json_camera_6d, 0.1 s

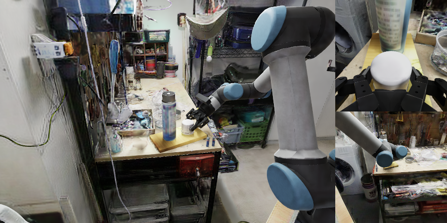R 106 74 988, -74 67 -8, -44 -39 81, 62. Camera 560, -1 -90 -44
{"arm": {"position": [0.106, 0.074, 0.988], "rotation": [-0.512, -0.635, -0.578, -0.437, -0.387, 0.812], "gripper": 0.062}}

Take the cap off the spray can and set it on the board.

{"arm": {"position": [0.106, 0.077, 0.989], "rotation": [-0.512, -0.636, -0.578, -0.439, -0.385, 0.812], "gripper": 0.022}}
